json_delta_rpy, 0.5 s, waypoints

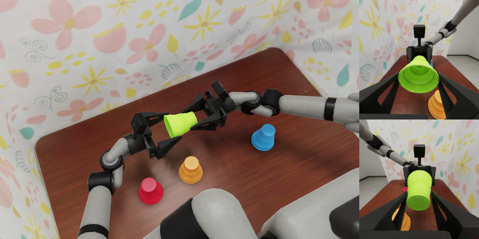R 407 31 199, 2 100 -1, 100 -2 0, 54. L 410 87 199, -2 -100 -1, -100 2 0, 79. Camera 24 261 969, 45 -23 -87, -46 -89 0

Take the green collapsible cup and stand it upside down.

{"right": {"position": {"x": -4.6, "y": -25.1, "z": -0.8}, "rotation": {"roll": -13.2, "pitch": -1.0, "yaw": 1.3}, "grip": 0.53}, "left": {"position": {"x": 0.7, "y": 29.8, "z": 1.7}, "grip": 1.00}}
